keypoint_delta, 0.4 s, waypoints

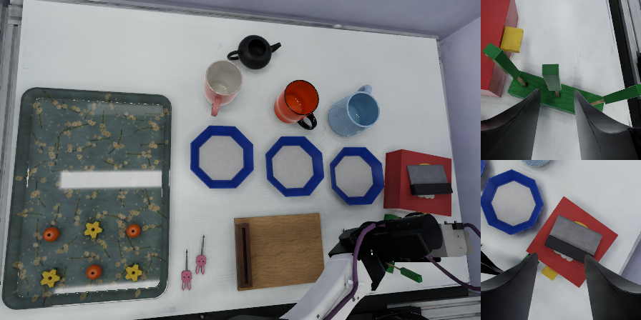R 601 455 49, -33 71 63, 89 1 46, 48. L 518 606 -78, 93 35 -9, -3 -17 -99, 34. Camera 708, 21 97 15, 98 -21 0

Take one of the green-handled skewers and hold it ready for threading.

L515510499497511508494510499
